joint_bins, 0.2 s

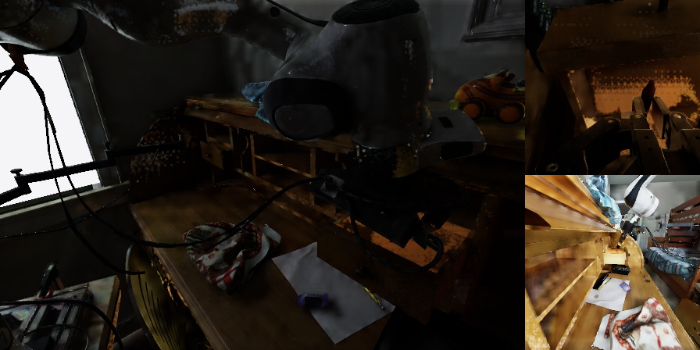R joints 37 29 -56 -108 58 136 -62, 691 -125 252, 40 13 -91, -22 97 4, 10. Camera 369 -393 521, 28 88 -39, 94 -33 -7

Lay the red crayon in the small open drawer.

124 133 133 128 136 130 122 0
